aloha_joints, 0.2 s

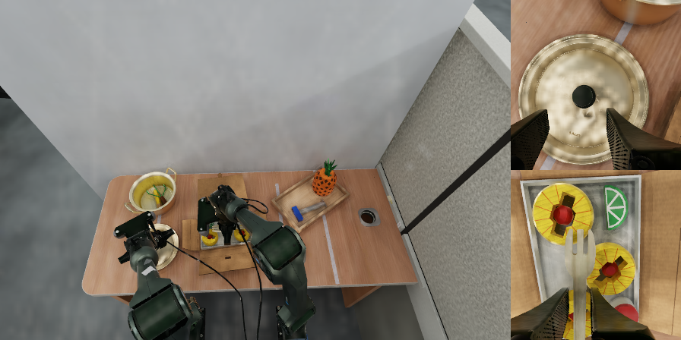R joints 34 104 -68 -2 56 -56, 283 43 65, 4 1 -100, 100 4 4, 16. L joints 30 74 -32 1 30 -2, 218 289 81, 33 21 -92, 54 -84 0, 49. Camera -122 -37 1001, 56 -2 -83, -3 -100 0
[0.523, 1.299, -0.554, 0.010, 0.519, -0.031, 0.49, 0.591, 1.821, -1.180, -0.041, 0.977, -0.978, 0.16]

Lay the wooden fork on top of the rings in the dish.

[0.523, 1.299, -0.554, 0.010, 0.519, -0.031, 0.50, 0.606, 1.837, -1.226, -0.025, 1.009, -1.031, 0.01]
